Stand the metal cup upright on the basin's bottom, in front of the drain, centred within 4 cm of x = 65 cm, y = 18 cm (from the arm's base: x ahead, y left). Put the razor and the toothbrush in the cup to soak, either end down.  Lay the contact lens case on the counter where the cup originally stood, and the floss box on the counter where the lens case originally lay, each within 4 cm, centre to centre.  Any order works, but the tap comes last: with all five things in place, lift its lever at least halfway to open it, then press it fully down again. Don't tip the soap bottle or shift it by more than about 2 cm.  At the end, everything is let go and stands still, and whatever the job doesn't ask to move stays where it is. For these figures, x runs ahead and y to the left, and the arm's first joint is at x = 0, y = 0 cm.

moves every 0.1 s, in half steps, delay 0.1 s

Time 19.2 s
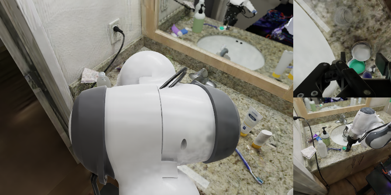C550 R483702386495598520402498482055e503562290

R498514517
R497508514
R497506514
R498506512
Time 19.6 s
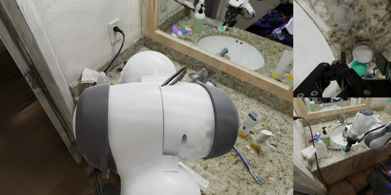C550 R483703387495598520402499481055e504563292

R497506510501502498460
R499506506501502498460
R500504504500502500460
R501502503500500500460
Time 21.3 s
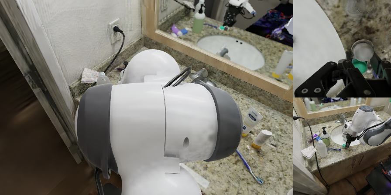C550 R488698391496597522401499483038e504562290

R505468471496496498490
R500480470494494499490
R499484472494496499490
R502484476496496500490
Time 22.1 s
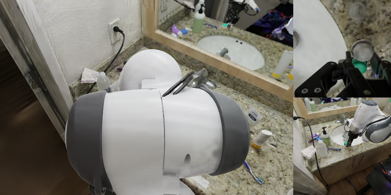C550 R489694387496598520402500482038e504559285

R499502502
R498504504
R498504504
R498502504
R498502504
R498502504
R498502504
R498502504
R498502504
R507504520
R516504534500498500490
R526504553
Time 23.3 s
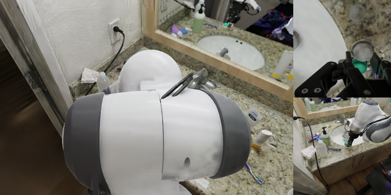C550 R489694387496598521402500481038e504559285

R534506567500496500490
R543508585498494499490
R548512597498492499490
R552514613498492499490
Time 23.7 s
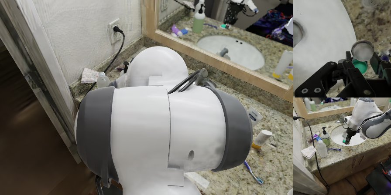C550 R493693395495598521402500480038e506562288

R555516624498490499490
R557518638498490499490
R556520647499488497490
R549522652499490497490
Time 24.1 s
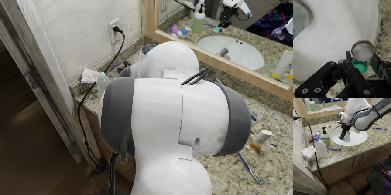C550 R500693410494598521403499476038e511568298

R543524651497490496490
R532524645497492496490
R524522640498492495490
R514522637498492495490
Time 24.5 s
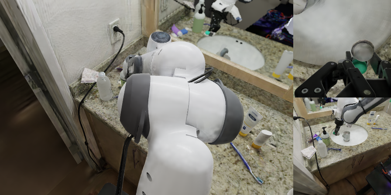C550 R506694429492598520404497472038e515579309

R507522634499492493490
R502522629499492493490
R503524625501494494490
R504528614502494492490
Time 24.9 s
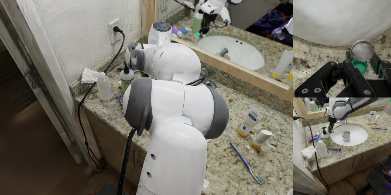C550 R505694445490598519405496469038e515593319

R508532602500494491490
R508542582500496491490
R508548568500498491490
R507552549503498490490
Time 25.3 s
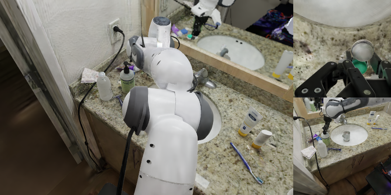C550 R505697457489598518406495467038e512609326

R508550536503498490490
R509538525501498489490
R508526518501500489490
R508516514501500489490
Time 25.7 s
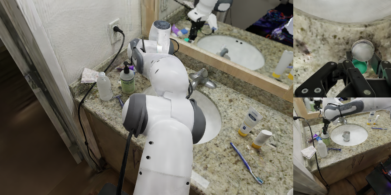C550 R505702460488597519406495467038e511617329

R508510511501500489490
R507508508500498488514
R507510508500498488514
R505510507500498488514
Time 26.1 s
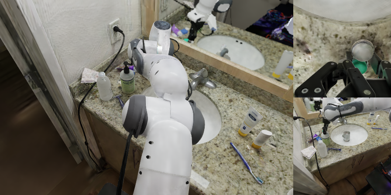C550 R506703461489598519406496466044e510619329

R503512506500500491508
R502510505501500494500
R504506502
R504500500
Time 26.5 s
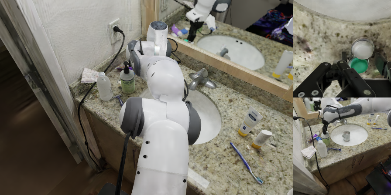C550 R505704461492598519406499465052e509621330

R504496500
R502496501
hold
hold
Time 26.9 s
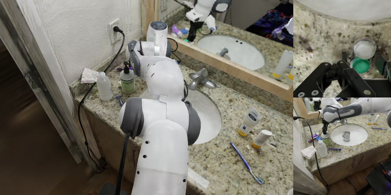C550 R506704462493598519406500465052e509621330

hold
hold
hold
hold
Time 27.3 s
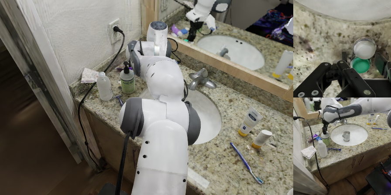C550 R506704462493598520406500466052e509621330

R498478495
R497454494
R489446492502488505494
R479444488501476510494
R470458484502462517489
R466472479502452522493
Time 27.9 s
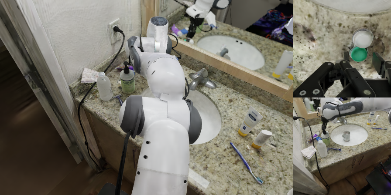C550 R505698463491597522407500462045e510619329

R461480479505448523488
R458484481509446525493
R452486483511444526488
R450484487515444527493
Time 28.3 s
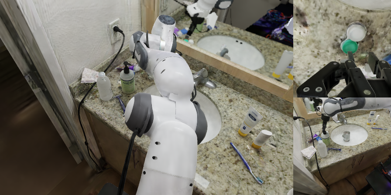C550 R500695462475594522421493440030e514618329

R449486488517446527488
R448490490520446527493
R449492493521448528486
R449492493524448527491
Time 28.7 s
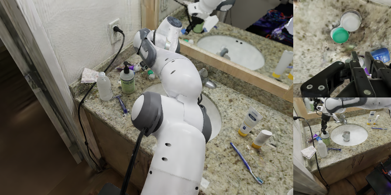C550 R494693462460589521439492421017e517618328

R450492496528450529486
R451492498530450528493
R450492500525460525491
R446492503521468520500
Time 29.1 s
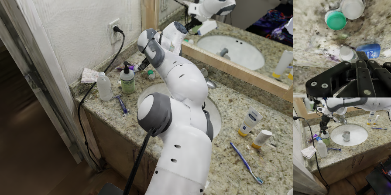C550 R489693461448583521456495410003e520621328

R441494509515478515500
R434494512510486510500
R432498515509490509500
R433500518507492508500
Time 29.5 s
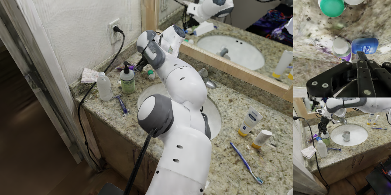C550 R480694461442579520465498406000e518624329

R452498517507494508500
R458500518505496507500
R465502515505498507500
R465502515504498505500e467532507
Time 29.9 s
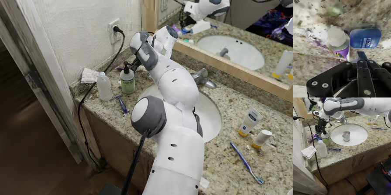C550 R474695463441578520466499406000e514627330

R471500511504498505500
R474498513504498505500
R477498513504498505500
R477498513
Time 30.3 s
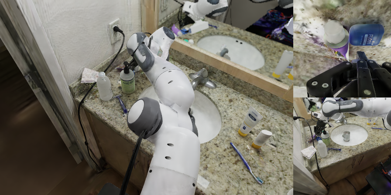C550 R471696463441578520467499406000e512629330

R475500512
R475500509
R479498509
R485498507
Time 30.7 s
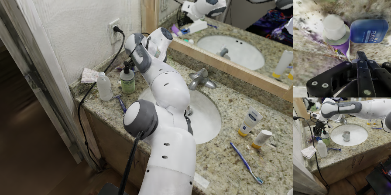C550 R468697464440578521467500406000e509632331

R493496505
R495496504
R496494503
R496494503
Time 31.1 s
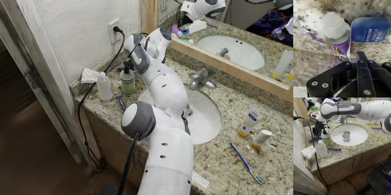C550 R467697465440577521467500406000e507633331

R495494502
R495496502
R495498502
hold
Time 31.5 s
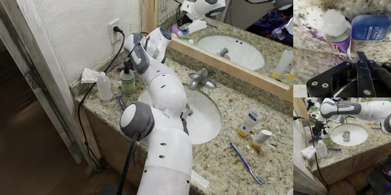C550 R467696465440577521467500406000e506634331

hold
hold
hold
hold
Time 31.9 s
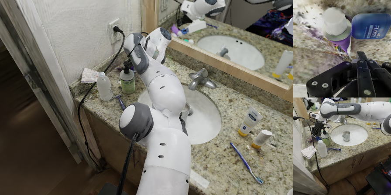C550 R466696465439576521467500406000e506635331

hold
hold
hold
R501512498498500499514
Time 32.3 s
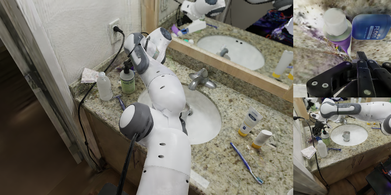C550 R466696465439576521467500405000e506635331

R499522497498500499506
R504530497500500500509e505506498
R506534497e514500499
R521524495502502501505e536478497
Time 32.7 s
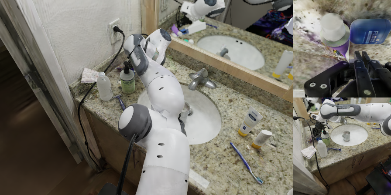C550 R466699464439577520468499405010e505636331

R533514493
R541506488
R544498483
R543496476
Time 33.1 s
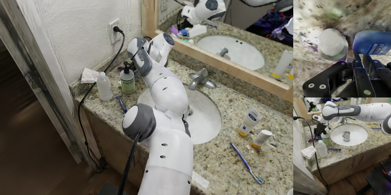C550 R471702465439577521467500406013e509636331

R539494474
R536492472
R534490471
R530488471
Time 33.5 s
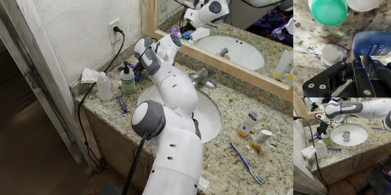C550 R478703463440577521467500406013e515632330

R527488471
R518488476
R507488479
R506472481498500495500
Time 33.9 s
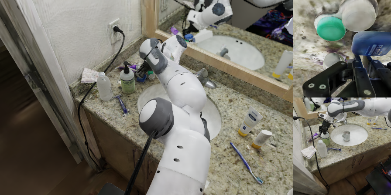C550 R484703460439577521467499406013e520628329

R509454480499500490500
R522442473495500484500
R538440464493500480500
R546458457489502478510
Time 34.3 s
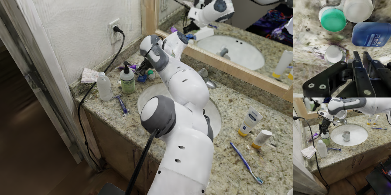C550 R485698460441578521468501405013e521624328

R545476451488502480510
R538490450489502483508
R529500455490502485500
R525502459491502488523
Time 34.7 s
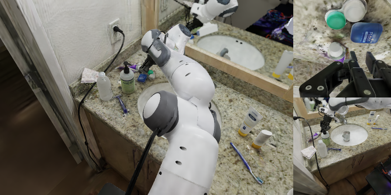C550 R491693458446582520468502405023e524617326

R522500464491502491523
R518500467493502492522
R520498468493502492536
R520498468493502492527
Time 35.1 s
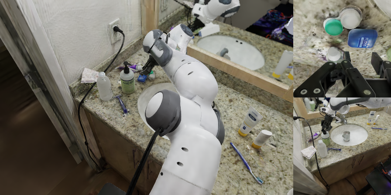C550 R493693456447583519468501405045e525615325

R519498469495502493519
R514498471495502493510
R508498473495502493500
R504498475495500493500
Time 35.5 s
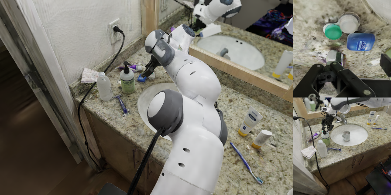C550 R496693455447583519467501405068e526614325

R503498479495500493500
R503498479497500494500
R499500477496502495500
R494506478495500497500
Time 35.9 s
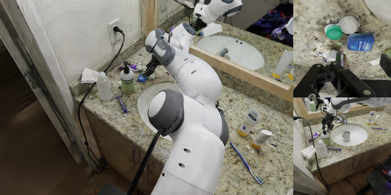C550 R498691454449584519467501406068e527613324

R487514482
R483516489
R486514497
R492508502
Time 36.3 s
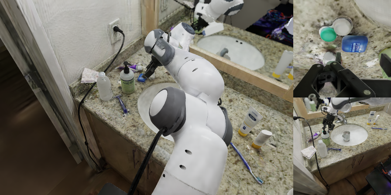C550 R497692452450585517468500405068e528610323

R497500505
R501498507
R502498505
R502500505
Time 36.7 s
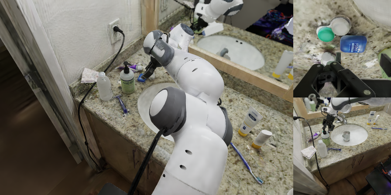C550 R496693452450585517468499405068e527610323

R500500504
R500502504
R500502504
R500502504
R500502504
R500502504
R492512511500498491500
R482524520501494482500
R473534524499492477500
R470540525498492474500
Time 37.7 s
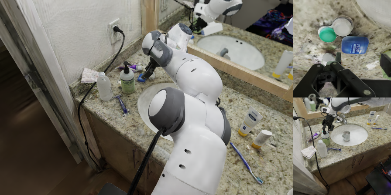C550 R495695453454587516470502405068e525612324

R479542518497496480500
R491538513496498486500
R503534506497500494500
R510530503
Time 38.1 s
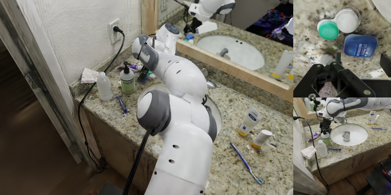C550 R490700455460590516472504404068e520616327

R511522501
R508514502
R504506500
hold
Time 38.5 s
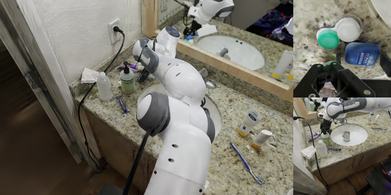C550 R491704456460590515471503404068e519619328

R502502501
hold
R503502499498498495460
R501502498497498496460
R500500496496498498460
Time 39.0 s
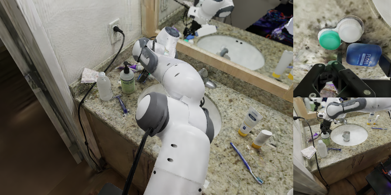C550 R492704456461591515471504404061e519619328

R501500498498498499460
R501500498500500500460
R501500498500500500460
R501500498499500502460
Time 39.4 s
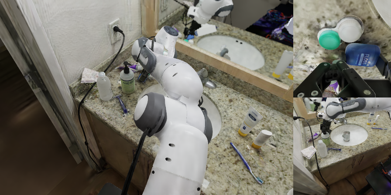C550 R492704456462592514472504404054e518619328

hold
hold
hold
hold
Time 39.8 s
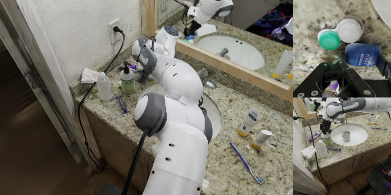C550 R492704456462592514472503404054e518619328

R499480497
R500460496
R502440492
R501426489
R500436487
R499456486
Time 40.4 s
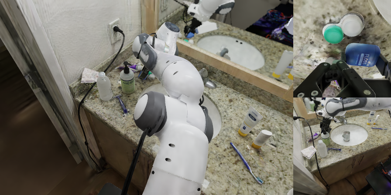C550 R493698456462591515472504404054e518618328

R497476485
R495488484
R493492485
R494492485
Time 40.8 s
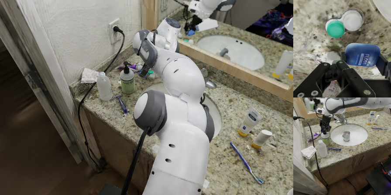C550 R493695456462591515472504404054e518616327

R494492485
R496494486
R495496488
R497498494
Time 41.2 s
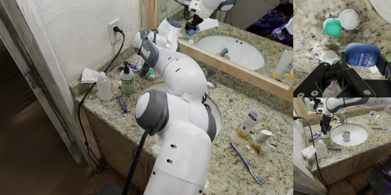C550 R493694455461591514472503404054e519614327

hold
hold
R500502504
R502502505
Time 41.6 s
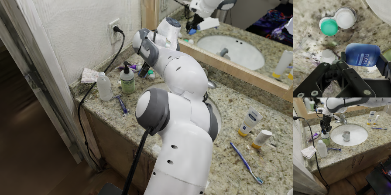C550 R492694454462591513472502404054e520613326

R502502505
R501502507
R502502505
R500502504
R500502504
